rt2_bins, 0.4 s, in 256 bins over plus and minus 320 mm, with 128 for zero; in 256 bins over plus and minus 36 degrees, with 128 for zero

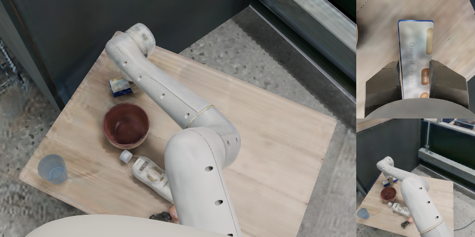R 791 220 43, 19 9 -98, 87 45 21, 41. Camera 105 -13 1272, 42 6 -90, 13 -99 0

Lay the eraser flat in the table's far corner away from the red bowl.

0 133 64 130 129 128 62 255
